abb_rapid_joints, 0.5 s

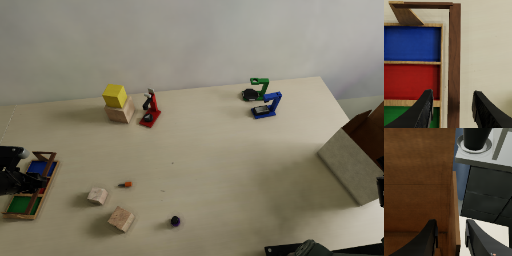R joints -53 86 -29 45 -25 -33, 164 -633 166, 25 -80 -55, -96 -29 0, 31. L joints 31 92 -39 -34 26 67, 292 409 96, 41 -4 -91, -15 -99 -2, 39. Camera 4 -34 723, 57 -5 -82, -9 -100 0
T_ROB_R: MoveAbsJ [-53.4,86.4,-28.6,45.4,-24.9,-32.9], vmax, fine, tool0;
T_ROB_R: g_MoveTo 31.0;
T_ROB_L: MoveAbsJ [30.9,92.4,-38.8,-33.8,26.1,67.5], vmax, fine, tool0;
T_ROB_L: g_MoveTo 39.4;

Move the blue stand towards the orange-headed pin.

T_ROB_R: MoveAbsJ [-40.8,65.7,-17.9,68.7,-30.2,-51.2], vmax, fine, tool0;
T_ROB_R: g_MoveTo 31.7;
T_ROB_L: MoveAbsJ [32.2,86.5,-39.7,-28.5,32.0,61.2], vmax, fine, tool0;
T_ROB_L: g_MoveTo 40.0;
